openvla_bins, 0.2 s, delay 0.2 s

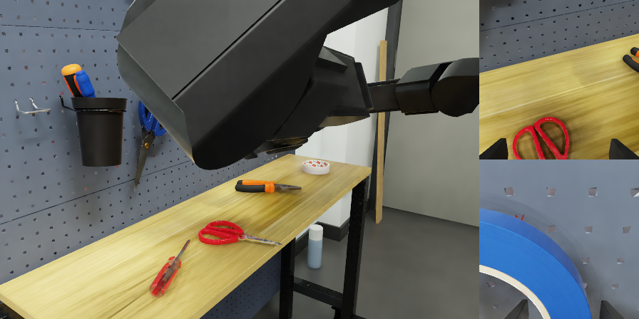R 132 -170 1168, -82 -7 57, 57 -23 79, 42. L 15 -24 664, -50 29 82, 81 -17 56, 61. Camera 348, 0 -96 -28

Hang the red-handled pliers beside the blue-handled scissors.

144 133 115 127 128 128 114 137 142 130 115 119 107 159
